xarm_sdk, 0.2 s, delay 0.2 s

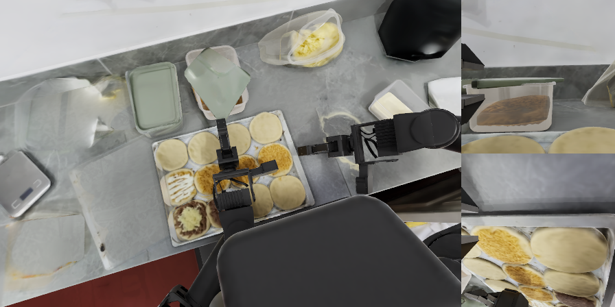R 294 -213 44, 26 68 -68, -1 71 71, 25. L 422 6 80, 100 -10 -2, -2 -1 -100, 28. Camera 163 53 754, 25 -7 -97, -27 -96 0
right.set_servo_cartesian([294.3, -213.0, 44.0, 133.9, 11.0, 169.6])
right.set_gripper_position(202)
left.set_servo_cartesian([422.4, 5.7, 79.9, -91.4, -0.6, -95.5])
left.set_gripper_position(221)

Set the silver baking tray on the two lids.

right.set_servo_cartesian([294.1, -212.8, 44.2, 134.0, 11.1, 169.6])
right.set_gripper_position(190)
left.set_servo_cartesian([370.0, 78.5, 82.1, -99.7, 7.5, -112.8])
left.set_gripper_position(190)
